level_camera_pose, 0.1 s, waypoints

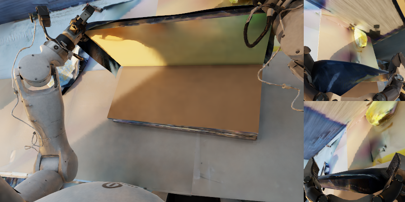R 138 406 430, -10 33 94, 69 71 -17, 120. L -358 401 520, 48 17 86, 67 -70 -24, 120. Camera 754, -30 86 40, 94 33 0
R535601358490533594569571483120 L411600380548517586567430476120

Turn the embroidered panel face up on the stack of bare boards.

R530600356485533593569571486120 L414599377552516584566429473120
